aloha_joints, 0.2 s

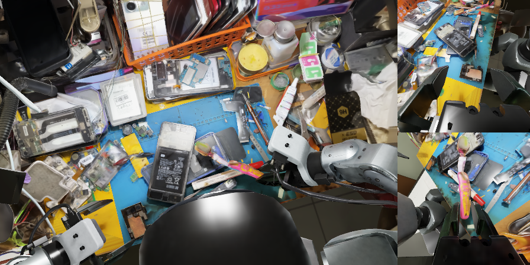R joints 1 -77 13 -39 68 41 25, 130 -111 57, 9 68 -73, 69 -57 -45, 19. L joints 55 70 24 -27 -31 -16 -50, 105 169 74, 24 -75 -61, -95 -30 0, 76. Camera 116 18 707, 18 -4 -98, -23 -97 0
[0.962, 1.229, 0.412, -0.471, -0.547, -0.279, -0.866, 0.93, 0.012, -1.339, 0.231, -0.686, 1.186, 0.707, 0.437, 0.24]

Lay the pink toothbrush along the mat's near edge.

[0.962, 1.229, 0.412, -0.471, -0.547, -0.279, -0.866, 0.93, -0.139, -1.297, 0.461, -0.901, 0.859, 0.794, 0.376, 0.09]
